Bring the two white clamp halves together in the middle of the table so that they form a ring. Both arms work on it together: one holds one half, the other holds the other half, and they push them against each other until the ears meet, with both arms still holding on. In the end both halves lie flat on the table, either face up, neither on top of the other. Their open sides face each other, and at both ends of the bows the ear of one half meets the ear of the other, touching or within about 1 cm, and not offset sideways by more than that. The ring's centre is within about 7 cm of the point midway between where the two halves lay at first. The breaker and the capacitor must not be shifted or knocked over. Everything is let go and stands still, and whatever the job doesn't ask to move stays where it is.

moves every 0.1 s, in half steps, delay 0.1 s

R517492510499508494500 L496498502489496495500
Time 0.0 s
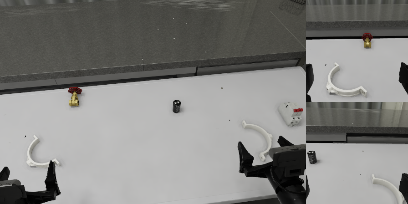C550 R566635330488522597599499513100 L423638315487518597599504513100

R534484520500518486500 L494496503477492489500
R557472541497528475500 L486492512458486479500
R572454555498532468500 L481474522447480471500
R572454567496526465500 L476470535444476467500
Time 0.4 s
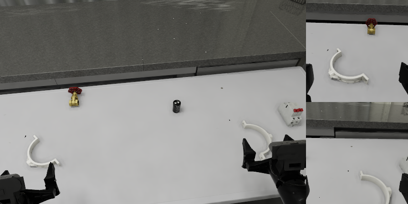C550 R573635335503528596600490500100 L420640315482540590598500519100

R566462572494518465500 L473478543442472465500
R557484575489508473500 L470494549440470465500
R552498573486502480500 L467504552440468465500
R534498552491496491500 L475500537458478479500
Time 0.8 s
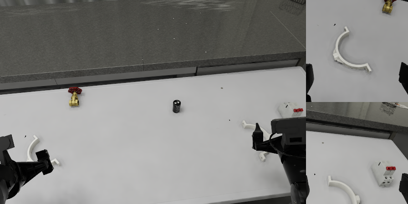C550 R584635346518536592596473492100 L416640322481572566592490538100

R529518546488490501500 L471510537458476479500
R530540548481486508500 L463524540451472476500
R535566545476484519500 L456540547441464471500
R536578537474484529500 L452552547439462470500
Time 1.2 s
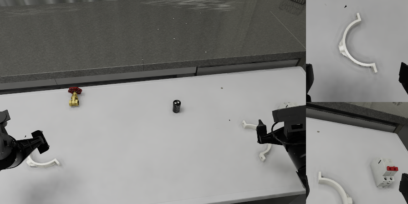C550 R589643353510548587597475503100 L410645330484590541584490554100

R530574520476488533500 L458556533443466473500
R525564509480490534500 L463548522450470478500
R520542500487494527500 L477532507462478483500
R516526498493498521500 L486516496471484488500
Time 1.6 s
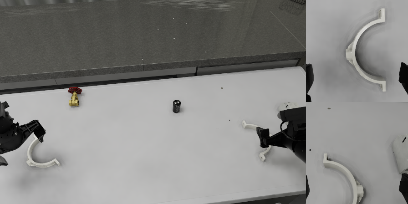C550 R591658355490561579599497514100 L403657337491599513572497569100

R514506500499502510500 L495498487481490494500
R514494504 L502484484486494496500
R516488504502506498500 L504478482490496497500
R518486504504506497500 L506476481492498497500
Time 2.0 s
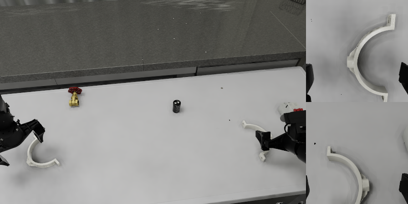C550 R590660354485562577599503516100 L402660338493599509570499572100

R516488504504506497500 L506474481492498497500
R516488504504506497500 L506474481492498497500
R514488504502506496500 L506478483494500497500
R512490503502504496500 L506482485
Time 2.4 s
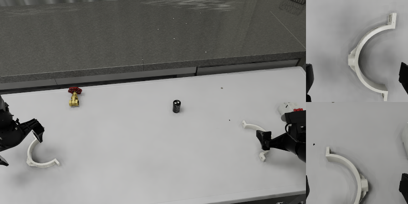C550 R591659355486561578599503515100 L402659337493600507569500572100

R510492503 L505488489
R506496501 L503494492
R504500498 L502498496
hold
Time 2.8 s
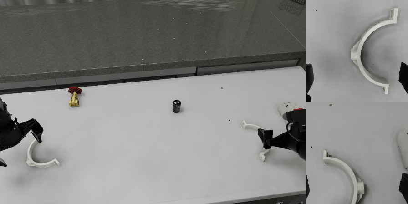C550 R592658355488561579599501514100 L403657336494600506569500572100

hold
hold
hold
R499520508494496499460 L500524500493500495460
R498540518490492499460 L500546500487500488460
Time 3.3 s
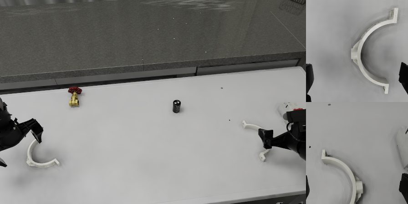C550 R593659355488561578599502514085 L402657336494600505569500572085

R497560528486488498465 L498570502484500484465
R494570532484486498484 L500586502482500482484
R493560527490488497494 L502576504488500486495
R491550521496492498500 L502564504495500493500
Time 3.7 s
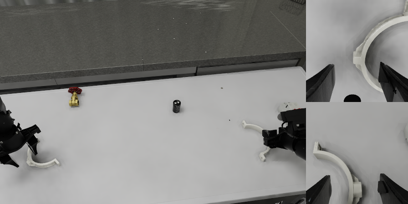C550 R593669359484567572598503519050 L402668335502600495570502571051

R492532515 L502544504
R493518511 L504532498
R491504509502494500482 L507522495497498496481
R489496507504494500482 L507516493497498496481
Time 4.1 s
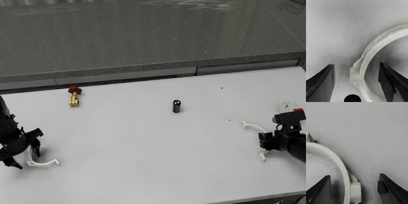C550 R593674360485569571598502518041 L401673337502600497570501571042

R487494507504494500491 L507514493497498496491
R485496504502494500500 L507512493
R487496505502494500500 L507512493
R490496503 L507510493
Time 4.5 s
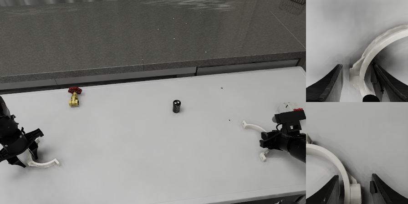C550 R593674361485569571598502519032 L402673337502600496570501571033

R492496501502496500468 L505510495498498498467
R494498501502496500468 L504506497498498498467
R496500500500498500481 L502504498500500500483
R498500500500498500481 L502502498500500500484
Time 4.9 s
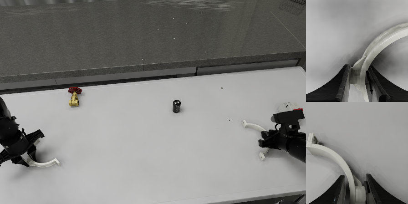C550 R592673361484568572598502521020 L402674336503600496570501572017

R500500500500500500481 L502502498500500500484
L502502498500500500484
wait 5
R490490501500500500506 L510492499498500500506
R480480500 L518482500
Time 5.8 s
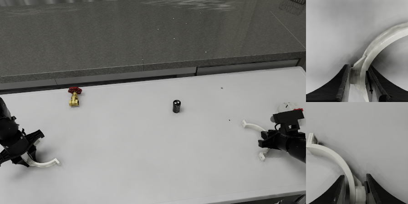C550 R591673361483568571598502521019 L402674336503600496570501572017

R452470500 L546470502498508500500
R428466495498498500500 L574458503500516500500
R400474492496498502500 L602454506500522500500
R386478494496498502500 L616456508502526500500
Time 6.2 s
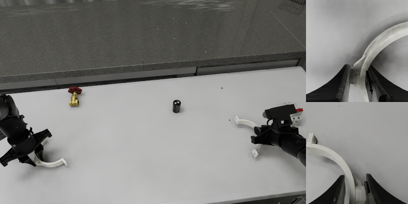C550 R580667362481567572597500525020 L412671336503600495574501567017

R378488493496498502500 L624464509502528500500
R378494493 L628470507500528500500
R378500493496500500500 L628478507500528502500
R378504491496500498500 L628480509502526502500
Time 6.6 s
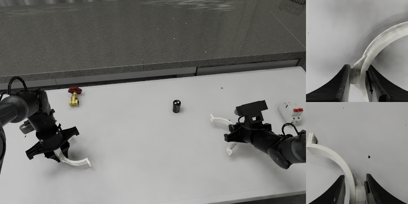C550 R557665362478568570596501529020 L434669337503600493584501554017

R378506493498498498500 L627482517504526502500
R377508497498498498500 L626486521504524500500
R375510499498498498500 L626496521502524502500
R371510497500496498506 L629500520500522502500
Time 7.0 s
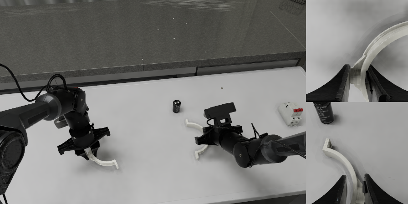C550 R536667360477569568595501531015 L455668339502600494591500541017

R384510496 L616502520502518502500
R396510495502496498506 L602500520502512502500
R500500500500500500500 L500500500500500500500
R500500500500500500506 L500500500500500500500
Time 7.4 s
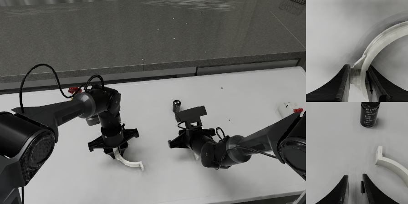C550 R521669360478569568595500531011 L471672340501600493594502534017

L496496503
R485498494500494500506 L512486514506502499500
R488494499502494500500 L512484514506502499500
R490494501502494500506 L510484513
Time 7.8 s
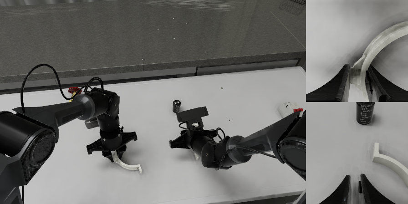C550 R523670360478570568596501529006 L468673339500600491594503535017

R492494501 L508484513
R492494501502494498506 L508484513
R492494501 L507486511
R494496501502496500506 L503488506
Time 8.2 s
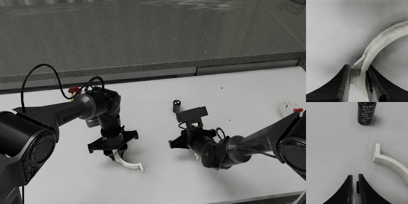C550 R522670360478570568595501530001 L470672340501600493594501535017

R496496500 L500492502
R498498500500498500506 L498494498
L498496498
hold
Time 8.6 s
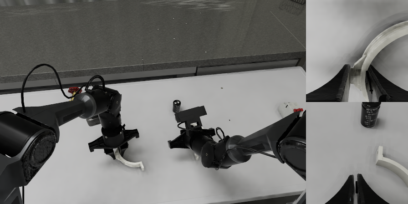C550 R521669360477569568595500532000 L470672340501600493594502534017

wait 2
R508482499500502500540
R518466498500502500540
R554458490506510501531
R583462484512518501512
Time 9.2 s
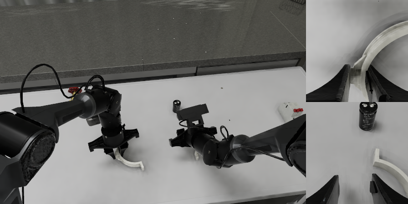C550 R524664360477568570595501531041 L470671340501600493594501534017

R595478479512522499540
R591486481514524500540
R568490488510518501540
R551492492508514501521
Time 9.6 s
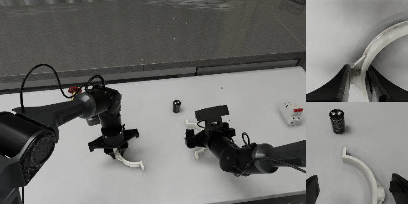C550 R537660357484562577598500520091 L470671340501600493594501534017

R531498496504508498508
R517502496
R510506497
R510508497
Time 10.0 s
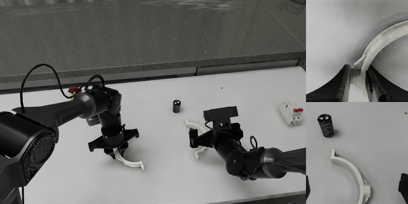C550 R540658357486561578598501518098 L470671340501600493594501534017

R508508497
R508508497
R506508499
R504506498
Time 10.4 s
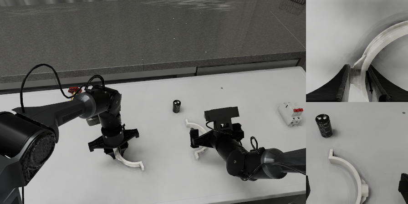C550 R541659356487560579599500517098 L470671340501600493594501534017

R502506498
R500506498
R500506500
hold
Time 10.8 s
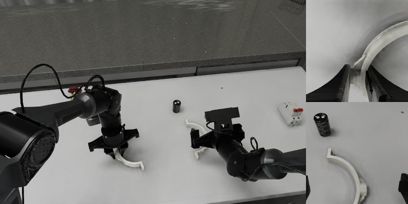C550 R541659356487561578599499517098 L470671340501600493594501534017

hold
hold
hold
R499516508494500499460
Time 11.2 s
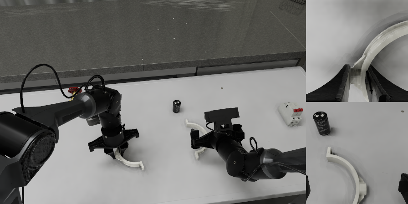C550 R541659356487561578599499517098 L470671340501600493594501534017

R502532516488500499460
R501546524486500500466
R496552530486500502485
R493546527490500503495
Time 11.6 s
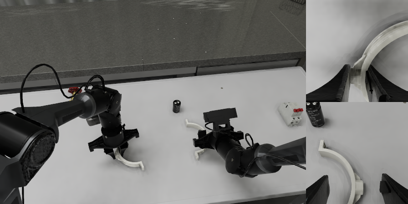C550 R542667359489567574598497517051 L470671340501600493594501534017

R493536525495502505500
R494518519
R496504518503504506500
R496492516503502504481
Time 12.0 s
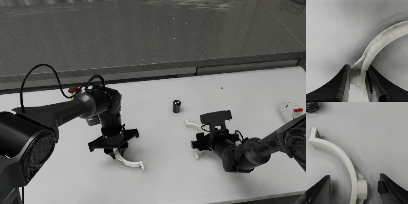C550 R542674360489570571598498518050 L470671340501600493594501534017

R498488514503504504481
R499488512503504504491
R499490510503504504500
R499490510503504504500
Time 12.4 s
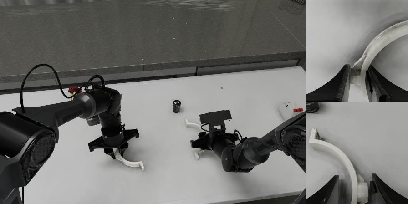C550 R541674361488569571598498518032 L470671340501600493594501534017

R499490508
R501492506502502502468
R502494504502502502468
R502496502502502500482
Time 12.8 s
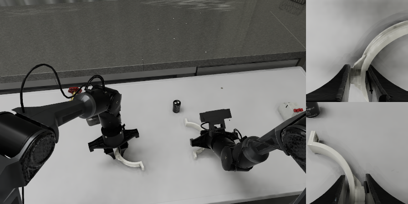C550 R541673362488569572599499517018 L470671340501600493594501534017

R500498500500500500482
R500498500500500500482
hold
hold
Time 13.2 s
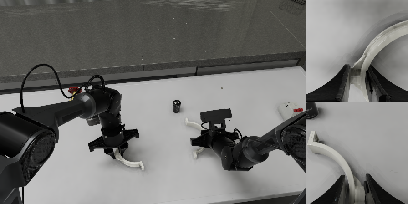C550 R541673362489568572599500516018 L470671340501600493594501534017

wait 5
R492490499500498500506 L502500500
R486480498 L504500502
R460472497500490500500 L512498503
R436470494500484500500 L519498506
R409480489498478500500 L529496512500502500500
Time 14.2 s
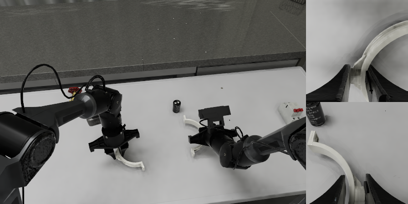C550 R536668362485568572598500520018 L471671340501600493594501534017

R393490487498476498500 L535498514
R397502486498478498500 L533502514
R409514483498482498500 L529506512500500500500
R432520482496488498500 L521506511
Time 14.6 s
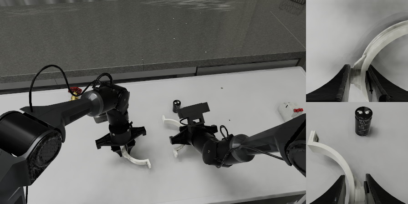C550 R519666361476567570595500532019 L476670342501600494594501533017

R445520485498494498500 L517506510
R465514490 L513506510
R477510493 L511506507
R488506497 L507506505
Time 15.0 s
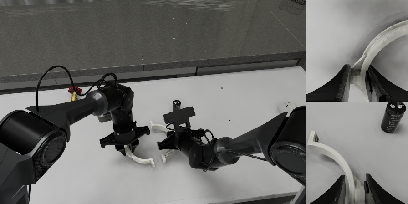C550 R512669358475568569594501534019 L478671343501600494594501533017

R494504499 L505504505
R496502500 L503504506
L503502506
L503504504
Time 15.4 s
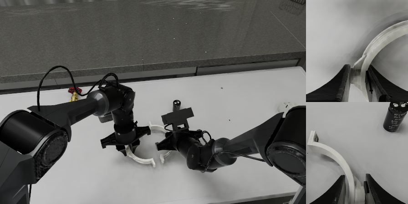C550 R512669358475568569594501533019 L478671343501600494594501533017

L502502504
hold
hold
hold
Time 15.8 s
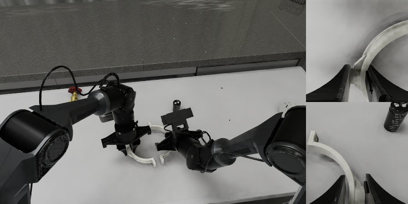C550 R511669358475568569594500534019 L479671343501600494594501533017

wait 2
R498504502500498500500 L500504502500504500500
R496508502500494500500 L502506504
R492512501500494500500 L503508506500508500500
R494514501500494500500 L505510507500510500500
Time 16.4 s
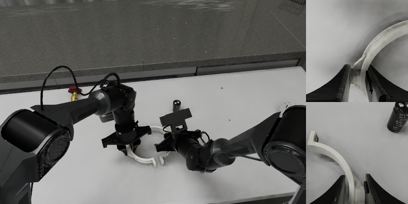C550 R510670358474568568593499537019 L479672344501600494595501533017

R494514501 L509510507502508500500
R492512499 L511508507502508500500
R492508499 L513506508
R490504499 L513502508
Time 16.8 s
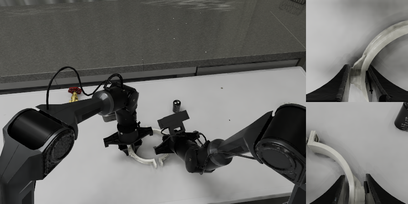C550 R509673358473568568592498539019 L480674345500600493596502529017

R492500499 L511500505
R496502498 L510500503
L506500503
L504500502
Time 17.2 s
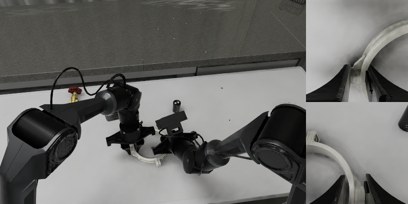C550 R508673358473568568592498539019 L481674345500600494596502528017

L504500502
L504500500
hold
hold
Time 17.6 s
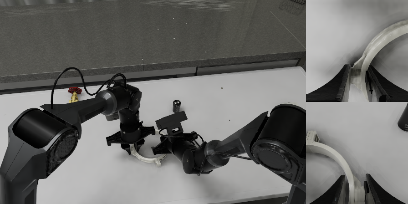C550 R508673358473568568592498538019 L481674345500600494596502528017

hold
hold
hold
R500500498498498502523 L502498500500500500526
R500498498498498502523 L502498500500500500526
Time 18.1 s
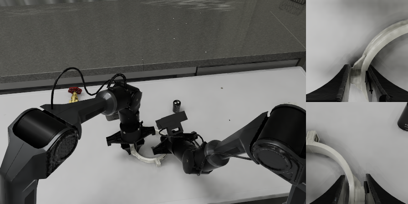C550 R508673358473568568593499538027 L481674345500600494596502527027

R502492496498498500514 L500490502500500500515
R505486493 L498484502
R510466485 L494464501
R517450478 L490446497
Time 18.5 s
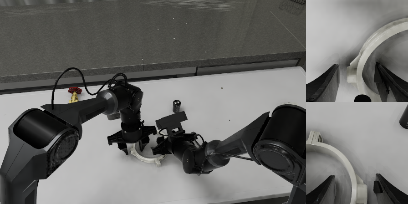C550 R507671357472568568592500538041 L482673346500600494596502527041

R528442469506500501500 L484428496512498503500
R535442464508498501500 L480418498523498507500
R538454468510498501500 L476430497529498510500
R539462475512500501500 L471446492527498509500
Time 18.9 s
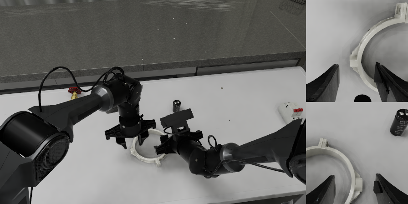C550 R511661352470565570592501539041 L481661346498600504596501527041

R536474484510500499500 L472466495519498508500
R532482488506500499500 L474476499515498506500
R521492492 L481486504510500503500
R515498496 L487494505506500501500
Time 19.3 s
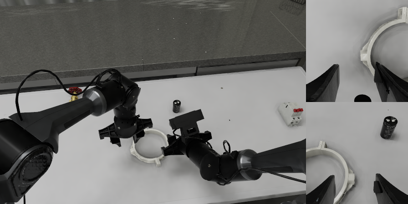C550 R515657350469561573592502538041 L478657344494599511596502528041

R510502499 L491496505
R508504499 L491498505
R508506499 L491498505
R508506499 L491498505
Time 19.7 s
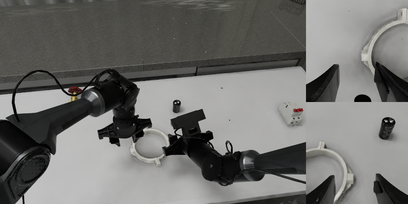C550 R515656349469561573592502538041 L478657344495599512596502528041

R506504501 L491498505
R504502500 L494498503
L496498503
hold
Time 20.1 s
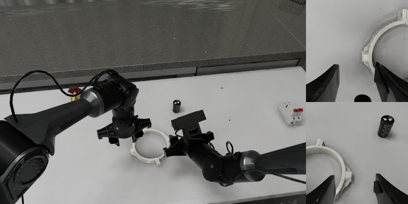C550 R516657349470562572592500538041 L477656344495599513596502527041

hold
hold
hold
hold
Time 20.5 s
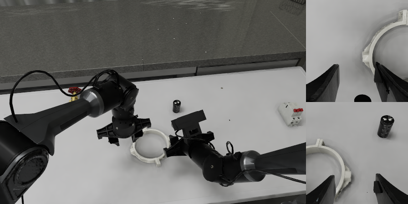C550 R516657349470562573592500539041 L477656344495599513596502528041

hold
hold
hold
hold
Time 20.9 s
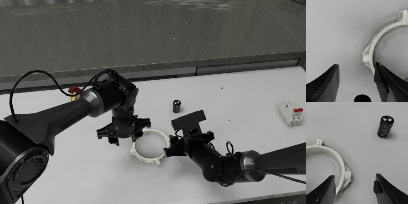C550 R516657349470562573592500539041 L477656344495599513596502528041

hold
hold
hold
hold
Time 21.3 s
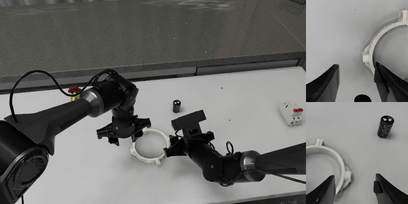C550 R516657349470562573592500539041 L477656344495599513596502528041

done
